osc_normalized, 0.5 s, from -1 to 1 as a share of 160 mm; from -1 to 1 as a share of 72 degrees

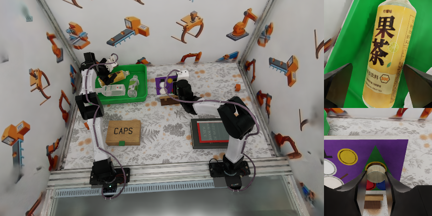R 465 -84 135, 96 7 -26, 7 -100 1, 29. L 631 360 66, 58 -40 -71, -78 -53 -34, 87. Camera -193 27 950, 52 -1 -85, -5 -100 -2

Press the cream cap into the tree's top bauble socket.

[0.030, 0.007, -0.018, 0.000, 0.000, 0.000, 0.48, 0.000, 0.000, 0.000, 0.000, 0.000, 0.000, -0.83]
